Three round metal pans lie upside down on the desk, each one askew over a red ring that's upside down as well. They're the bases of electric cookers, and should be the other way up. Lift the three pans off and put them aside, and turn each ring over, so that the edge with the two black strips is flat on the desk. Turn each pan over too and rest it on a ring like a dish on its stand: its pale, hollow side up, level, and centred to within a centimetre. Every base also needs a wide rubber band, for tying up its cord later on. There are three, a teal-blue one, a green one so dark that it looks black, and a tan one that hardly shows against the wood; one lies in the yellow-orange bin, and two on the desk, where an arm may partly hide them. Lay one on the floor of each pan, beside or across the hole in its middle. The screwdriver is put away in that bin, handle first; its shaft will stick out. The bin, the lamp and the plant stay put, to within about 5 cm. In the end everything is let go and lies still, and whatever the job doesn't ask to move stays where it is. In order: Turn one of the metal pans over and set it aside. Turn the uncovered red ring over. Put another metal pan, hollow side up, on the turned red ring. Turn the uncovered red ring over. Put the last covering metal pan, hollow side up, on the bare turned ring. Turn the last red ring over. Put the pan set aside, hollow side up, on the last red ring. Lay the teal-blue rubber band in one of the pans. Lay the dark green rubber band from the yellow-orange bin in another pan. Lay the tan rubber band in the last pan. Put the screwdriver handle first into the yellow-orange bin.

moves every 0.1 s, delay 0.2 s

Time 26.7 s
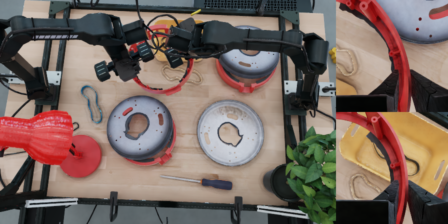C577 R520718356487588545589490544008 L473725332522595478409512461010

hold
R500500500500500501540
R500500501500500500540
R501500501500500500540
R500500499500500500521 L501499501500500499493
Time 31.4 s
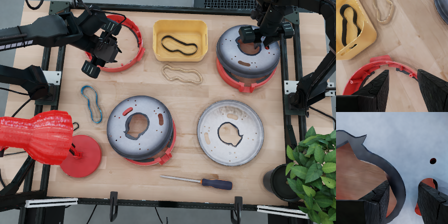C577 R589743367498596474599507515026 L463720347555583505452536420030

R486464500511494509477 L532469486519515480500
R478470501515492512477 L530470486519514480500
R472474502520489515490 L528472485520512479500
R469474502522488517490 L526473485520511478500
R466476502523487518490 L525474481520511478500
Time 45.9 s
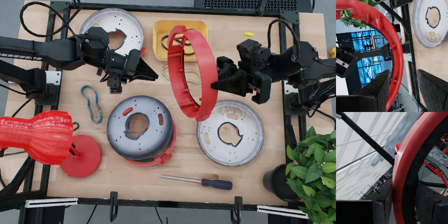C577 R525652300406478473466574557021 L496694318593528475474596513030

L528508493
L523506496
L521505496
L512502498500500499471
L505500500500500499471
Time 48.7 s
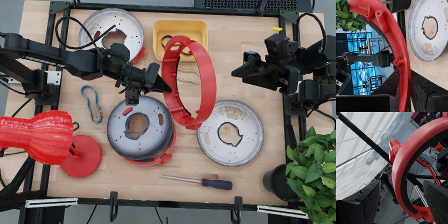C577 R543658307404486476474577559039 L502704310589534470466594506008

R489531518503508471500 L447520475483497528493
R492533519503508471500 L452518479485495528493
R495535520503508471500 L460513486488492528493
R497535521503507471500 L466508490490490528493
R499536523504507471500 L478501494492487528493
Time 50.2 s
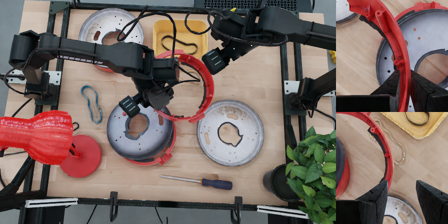C577 R542706339474596507579517559031 L494719304518593469424493436008

R501502502 L505502501
hold
hold
hold
hold
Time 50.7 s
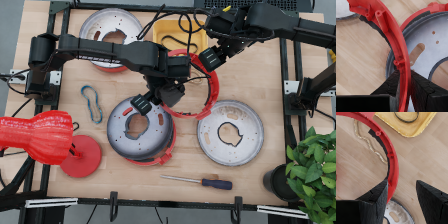C577 R543708341482598508581510558031 L499722306515594468426490433008

hold
L502501499502498500493
L503501499503495500493
R499509499499502500500 L503501498504494499493
R499519497498503500500 L503501499504493499493
R499529495497505501500 L502501500502496499493
R498535494496506501500
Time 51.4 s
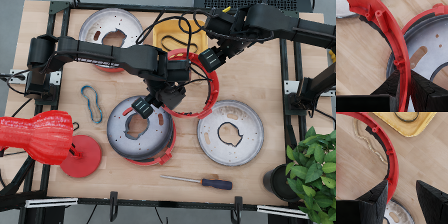C577 R543710341482598507582511557031 L500722305518595473430493429008

R497533497497505500500
R496526499498502500500
R496522500
R496520500
R498512501500500500470
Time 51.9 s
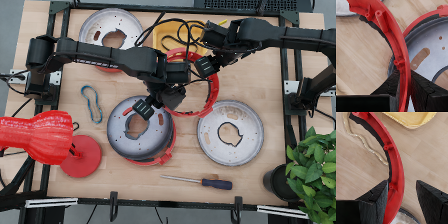C577 R541724339481598504585514551031 L500723305519595475432494427008

R500505501500501500470
R500501500500500500482
R500500500500500500494
R501501500500500500494
R501501500500500499494
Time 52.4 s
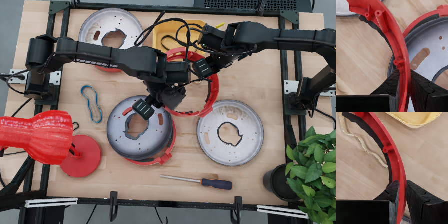C577 R540728339481598504585515550007 L500723305519595475432494427008

hold
hold
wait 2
L500500500500500500540
L499500499500500500540
L500500500500500500540
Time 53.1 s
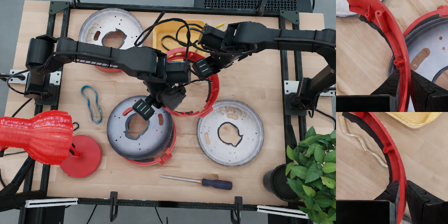C577 R540728339481598504585515550007 L500723305519595475432494427012

L499501500500500501521
L498492503500500500507
L496483505
L493468508
L490459509
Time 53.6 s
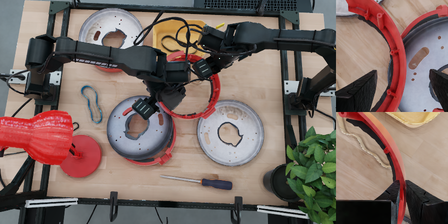C577 R541729340482598504585514551006 L500721305519595475432494427056

R510496498499503500495 L487459508500498500476
R521492497498505499495 L486465505499496501476
R538484499497510498495 L481479496497491502484
R550478501496515498495 L477490489496486503500
R560474506497521500495 L470503485495479507500
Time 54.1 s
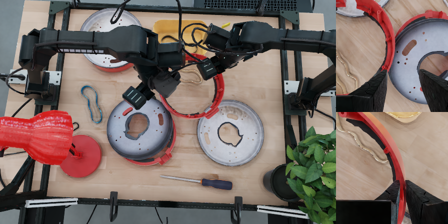C577 R546726339482598503587514547006 L494703309520595475434494425033

R564473510498525501495 L466509486495475509500
R561477513499529503495 L464517490496472511500
R557480515500531505495 L465521492496472511500
R550491517501532504495 L469525495497472511500
R544497518502532504495 L472529497496472511500
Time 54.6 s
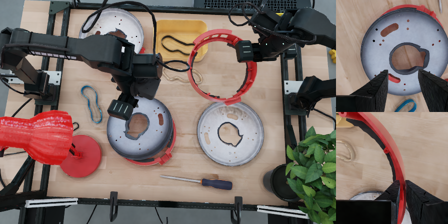C577 R575713343482598507598517507006 L479705303517596476469482406032

R535512519500531501495 L478532499496472511500
R529522521498531499495 L481533500496471510500
R521542517493526494495 L488536500495472509500
R516555513489522492495 L492538500494472508500
R512558504489515492495 L500536500493474507500
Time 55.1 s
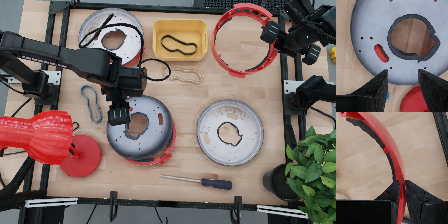C577 R594718352487598515588519456006 L467720302511597478521476405032

R509553498490509493495 L505534498493476505500
R505542496493504495495 L507525500494482503500
R503533498496502497495 L506518501495488502500
R501526500 L505508501498495501500
R500524501 L502503500
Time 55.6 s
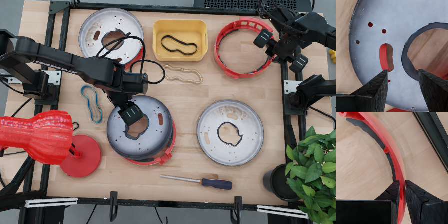C577 R599742353499600501578501438006 L467735302512595473557471423032

R500514500
R500500500 L500500500
R500500500500500500495 L500500500
hold
R500499497
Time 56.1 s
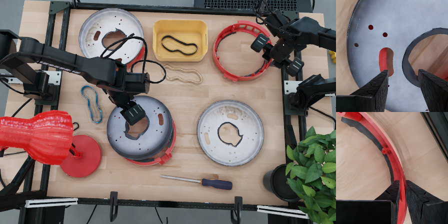C577 R598748352499600500579500438006 L468737302512595472560470425032

hold
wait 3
R501501500500500500517 L502504499503499498500
R501501500500500500517 L504508497506498496500
R500500500500500500514 L505514496506498496500
L505518496505499497500
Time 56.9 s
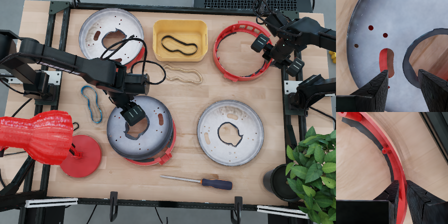C577 R598748352500600499579500438014 L469738301513596474559472425032

R500490500 L504519496
R500480500 L504519496
R496468500502499502508 L502511498
R492463501504498503508 L500504499
R476466505509496509505 L500501500500500501469
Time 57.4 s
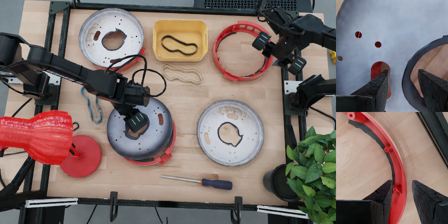C577 R598742352499600500579500438023 L471746299518596480559473424031

R463472507514493513500 L500500500500500501469
R451475504516490519500 L500499500500500500475
R446474499517488522500 L500500501500500500475
R445476493516486523500 L500489501500500500475
R444477487514485523500 L499479500
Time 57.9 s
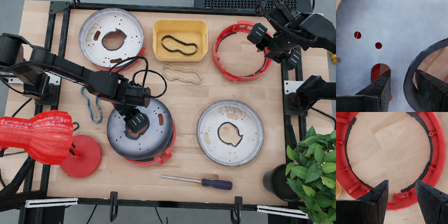C577 R582727354478596519582529451029 L471747299517597480559474424026

R445477481512485524500 L504463501499499495490
R446476477511485525500 L506454502499499491478
R448476471509485526500 L517445507499498480478
R450476468508485526500 L522442510499497472478
R453473463506486527500 L523444514499496469490
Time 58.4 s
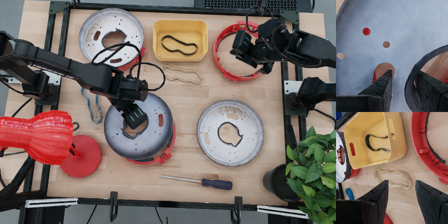C577 R554716346436572528570569482029 L472732300525595480558469425023

R456471460504486528500 L522447515499495468490
R461469459501487528500 L520452517499495468490
R464468459499488529500 L520455518499494468490
R471468462497490527500 L520460519499494468490
R476469466495492525500 L521463519499494468490
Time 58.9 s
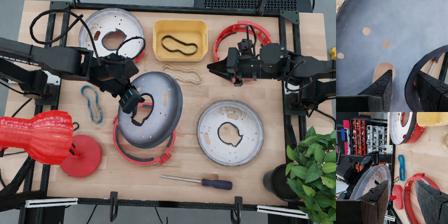C577 R532702328406531513531595502029 L484707307570568481539440430023

R484477477495495518500 L520465519499494468490
R490484487496497513500 L519465519500494468490
R496494496498499505500 L516463517501494468490
R499499499 L515460515501494468490
L511458512502495470490
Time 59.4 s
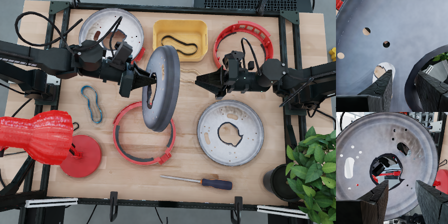C577 R522690316400498502498600498029 L495690316597521489509425434023

L507457510502496472490
L504465508502497479490
L502474505502498485490
L501486502501499493490
L500494501
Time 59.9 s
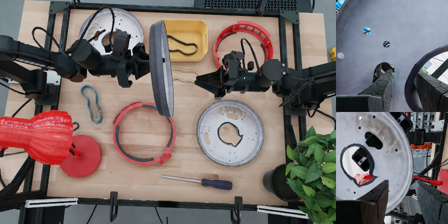C577 R522690316400498502497600498029 L500672322597477496480429433023

L500498501
L499498500
L499496500
L499497500
L500497499
hold
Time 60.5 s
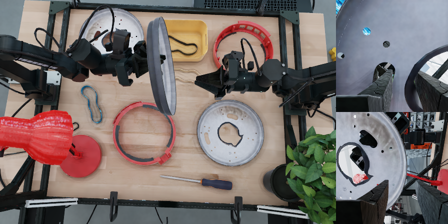C577 R522690316400498502498600498029 L500671322596473497478430432023

hold
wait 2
R490501500501498503500
R481505500501496505500
R471505501502494508500
R466506500502494509500
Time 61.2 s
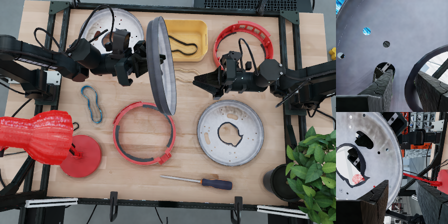C577 R519691316400496501496600498029 L500670322596473497478430432023

R469503499501496506500
R474498498501498503500
R478496498
R480496498
R488497500500500500471
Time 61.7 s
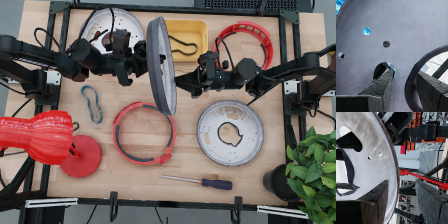C577 R505693316401487494487599499029 L500670322596473497478430432023

R496498500500500500471
R500500500500500500483
hold
hold
hold
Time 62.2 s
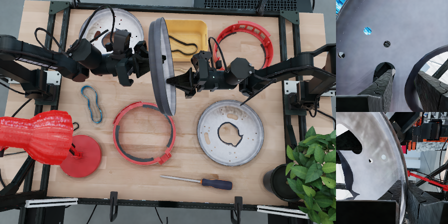C577 R501692316401486493486599500003 L501671322596474497479430432023

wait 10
L500500501500500500514
L500500500500500500509
L500500500500500500507
R500498500 L500503499
R500498501 L491505500
L482508500
L469511500
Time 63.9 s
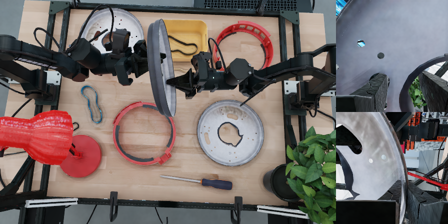C577 R501693315401488493488599500003 L500670323596472497478430432032

L460513499
R504500506497502499498 L466518497501501502500
R509501511494503496498 L475520496502500505500
R518505523488507492498 L495526491506501511509
R525508533484511489498 L510532487509502516509
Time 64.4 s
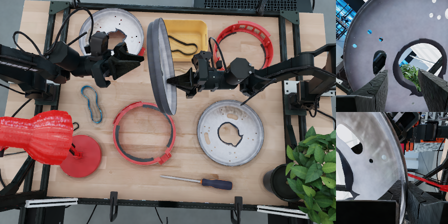C577 R502693317401489495489599498003 L484674322596473496478431432032

R533511538481514487498 L521538482513504521506
R538513539480516486498 L524542480515505524500
R540515534480516485498 L522544480516507525500
R541515530481517485498 L517543480516508525500
R541514522483516482498 L512540481516508525500
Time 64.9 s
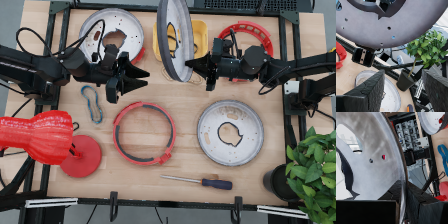C577 R517698334402511518505595469003 L490691314599505488493441419040

R541513516484515479498 L508538483516508525500
R539514509486513477498 L503534487516509526500
R538517505487512476498 L501532491516509526500
R538521502488512476498 L499527495515509526500
R540525502488513476498 L497525498515509526500
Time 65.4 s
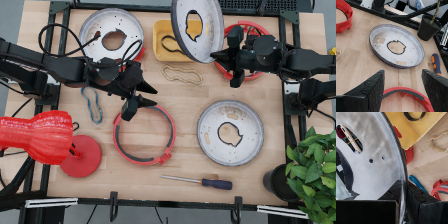C577 R538705342420550534523577440003 L494709306585549481499465406040

R542527503488514477498 L497523501514510525500
R543528503488515478498 L497524503514510525500
R545528502489517478498 L498526505514511525500
R547526502490519479498 L498527506513512526500
R545522502492519481498 L498529506512514525500
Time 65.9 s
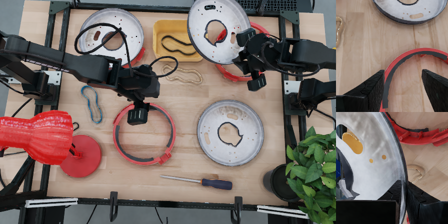C577 R559718342456583534532550419003 L493721306553584486492488401040

R541519500493517483498 L497530505511515525500
R531512500496513488498 L496531505509514523500
R524508500497509492498 L496530504507514521500
R512504500499504496498 L497524503504510516500
R504501500 L499516501503507511500
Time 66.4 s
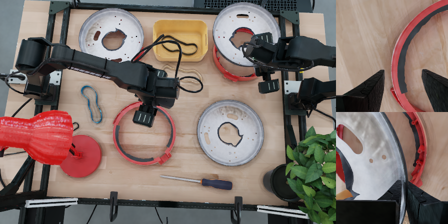C577 R578727342490595531518532407003 L492735308513599496470500405040

L499508501501503505500
L499503501
L498502500
hold
hold
